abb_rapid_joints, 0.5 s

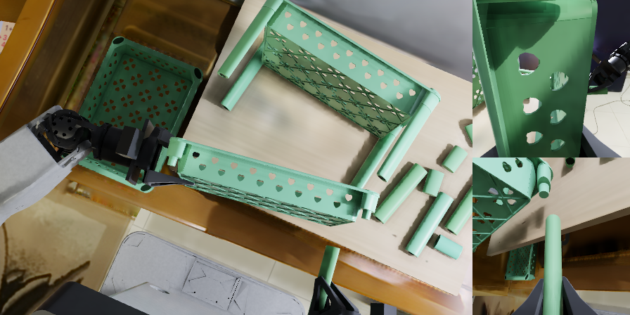R joints 59 -6 -13 140 -50 -40 15, 243 -188 283, 72 53 -45, 6 -69 -72, 15. L joints -22 42 -6 -126 35 3 57, 328 95 397, 11 -99 0, -99 -11 1, 44. Camera 245 -19 1284, 14 6 -99, 40 -92 0
T_ROB_R: MoveAbsJ [59.0,-5.9,-13.0,140.1,-50.0,-39.7,15.1], vmax, fine, tool0;
T_ROB_R: g_MoveTo 15.3;
T_ROB_L: MoveAbsJ [-22.2,42.3,-5.6,-125.6,35.5,2.7,57.3], vmax, fine, tool0;
T_ROB_L: g_MoveTo 44.1;

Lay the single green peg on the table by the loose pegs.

T_ROB_R: MoveAbsJ [58.9,-6.1,-13.1,140.7,-49.9,-39.7,15.6], vmax, fine, tool0;
T_ROB_R: g_MoveTo 0.0;
T_ROB_L: g_MoveTo 0.0;
